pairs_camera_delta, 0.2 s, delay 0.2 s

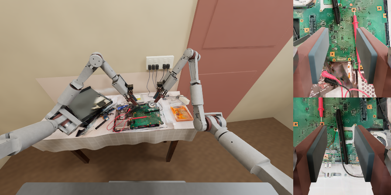R 61 9 659, -46 72 53, -12 -64 76, 28. L -74 26 638, 47 65 59, 8 64 -77, 28. Base. Head 0 39. Camera 579, 0 -77 -64

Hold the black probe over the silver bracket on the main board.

R: position x=-8 y=+14 z=+12 rotation rx=+0.0 ry=-1.1 rz=-2.9 grip=-1 | L: position x=+10 y=+20 z=+3 rotation rx=+0.1 ry=-1.8 rz=-0.1 grip=-1 | base forward=+0 left=+0 turn_left=+0.0
